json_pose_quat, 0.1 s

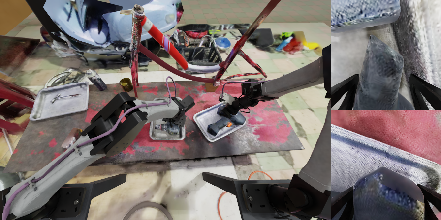R 397 -388 42, 17 20 -97, 71 -71 -2, 84. L 336 -65 23, 15 -5 -99, -33 -95 0, 74. Camera 103 -2 641, 44 -1 -90, -2 -100 1
{"right": {"position": [0.397, -0.388, 0.042], "rotation": [0.060, -0.916, -0.379, -0.117], "gripper": 0.084}, "left": {"position": [0.336, -0.065, 0.023], "rotation": [0.013, 0.983, -0.165, 0.080], "gripper": 0.074}}

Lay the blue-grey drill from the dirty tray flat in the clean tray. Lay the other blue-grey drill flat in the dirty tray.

{"right": {"position": [0.418, -0.383, 0.051], "rotation": [0.061, -0.910, -0.380, -0.158], "gripper": 0.044}, "left": {"position": [0.334, -0.066, 0.023], "rotation": [0.013, 0.985, -0.156, 0.076], "gripper": 0.032}}
